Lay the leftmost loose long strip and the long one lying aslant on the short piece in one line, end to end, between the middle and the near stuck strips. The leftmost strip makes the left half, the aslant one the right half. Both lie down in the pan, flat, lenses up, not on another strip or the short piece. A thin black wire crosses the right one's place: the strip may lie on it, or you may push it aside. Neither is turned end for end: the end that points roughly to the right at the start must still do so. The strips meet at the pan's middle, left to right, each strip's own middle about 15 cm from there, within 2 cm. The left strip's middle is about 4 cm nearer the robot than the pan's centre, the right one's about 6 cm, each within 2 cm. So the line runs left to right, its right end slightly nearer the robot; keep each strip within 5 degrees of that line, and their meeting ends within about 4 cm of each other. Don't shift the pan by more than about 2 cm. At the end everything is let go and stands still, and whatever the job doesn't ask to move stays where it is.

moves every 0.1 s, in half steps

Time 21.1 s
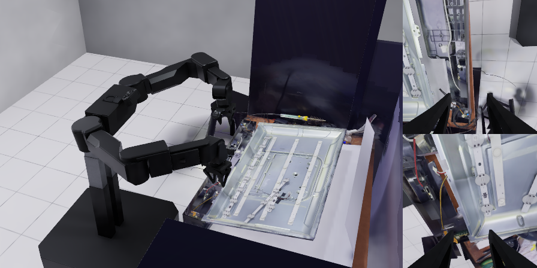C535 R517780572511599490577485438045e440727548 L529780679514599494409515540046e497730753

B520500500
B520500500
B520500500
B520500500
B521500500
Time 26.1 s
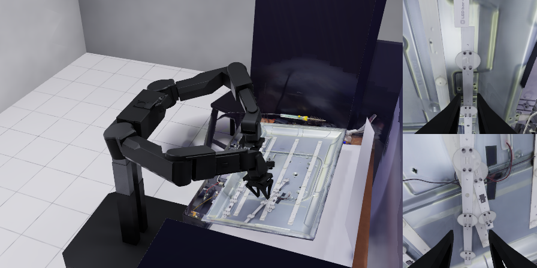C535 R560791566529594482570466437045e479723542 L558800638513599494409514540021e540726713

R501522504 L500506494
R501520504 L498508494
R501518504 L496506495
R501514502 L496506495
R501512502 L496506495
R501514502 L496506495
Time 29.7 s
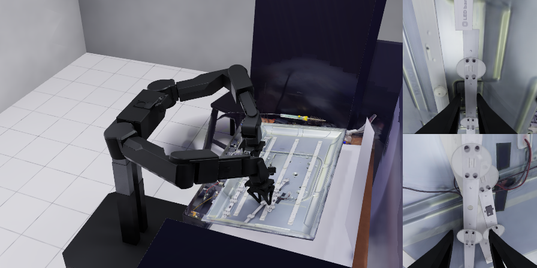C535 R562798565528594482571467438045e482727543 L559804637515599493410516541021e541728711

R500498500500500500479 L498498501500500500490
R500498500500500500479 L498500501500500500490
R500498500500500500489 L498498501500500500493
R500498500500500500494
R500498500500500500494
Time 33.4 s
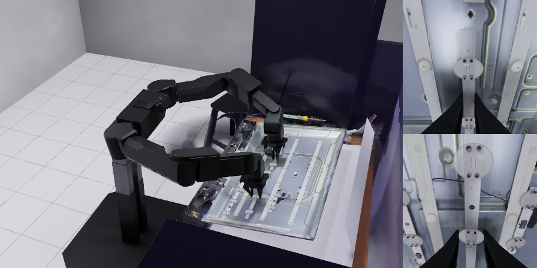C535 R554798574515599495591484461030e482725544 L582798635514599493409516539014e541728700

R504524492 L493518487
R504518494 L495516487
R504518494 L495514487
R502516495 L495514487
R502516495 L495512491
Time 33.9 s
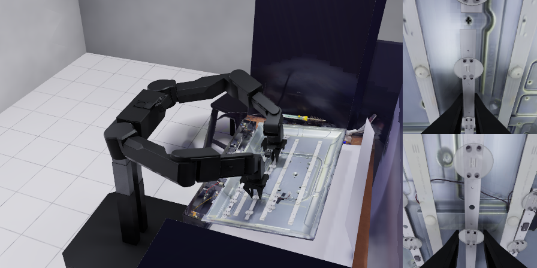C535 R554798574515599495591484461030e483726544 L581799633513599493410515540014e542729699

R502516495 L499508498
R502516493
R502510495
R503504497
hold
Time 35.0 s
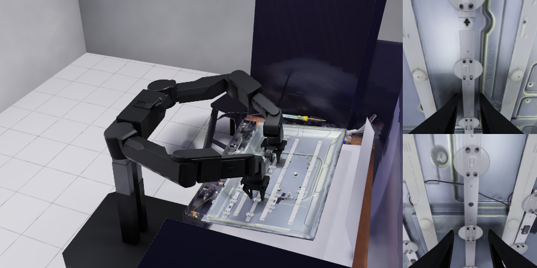C535 R555800573515599494591484461044e483727545 L581800633513599493410515540027e542729699

hold
hold
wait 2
R498486501 L500484500
R497472499 L500470500
R500440500 L502438499
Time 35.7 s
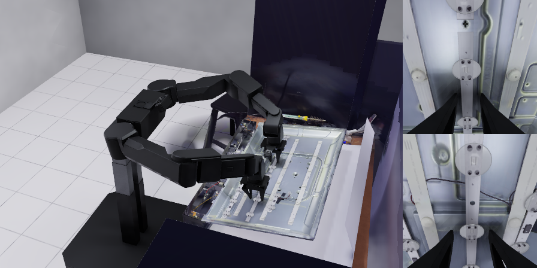C535 R554800573514599493591485461045e483727545 L581800633512599494409513540029e542729698

R503412501 L504410499
R509396497 L510394499498500494500
R508404497 L508404499
R506444500 L509446501
R505474502e498478511 L507476502
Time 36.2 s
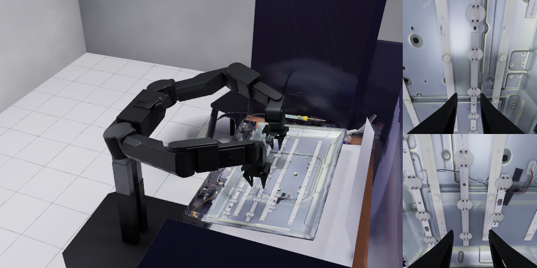C535 R554782572514599493591484461045e480717546 L581781632512599493409514540029e539719698

R501490504e501486508 L503494503
R499490503 L501496504
R501488504 L501494502
R499490504 L501494502
R501492502 L501494502
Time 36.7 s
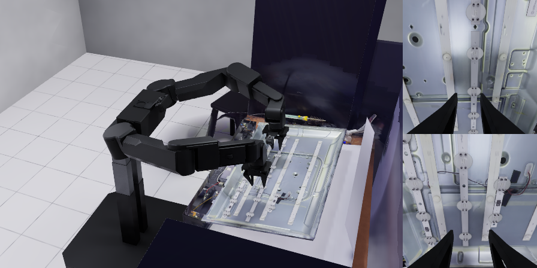C535 R555781573515599494591484461045e480716547 L581781633512599493409514540029e539719698

R501496502 L501494502
L500494500
L500496500
hold
hold
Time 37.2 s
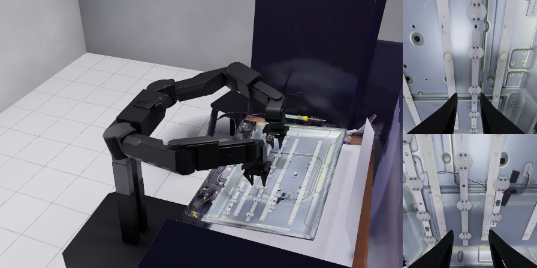C535 R555781573515599493591484461045e480716547 L581781633513599493409515540029e538719698

hold
hold
hold
hold
hold
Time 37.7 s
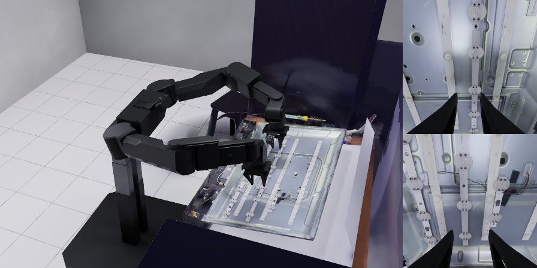C535 R555781573515599493591484461045e480716547 L581781633513599493409515540029e538719698

hold
hold
hold
hold
hold
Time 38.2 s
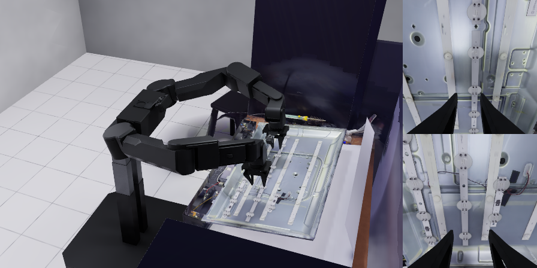C535 R555781573515599493591484461045e480716547 L581781633513599493409515540029e538719698

done
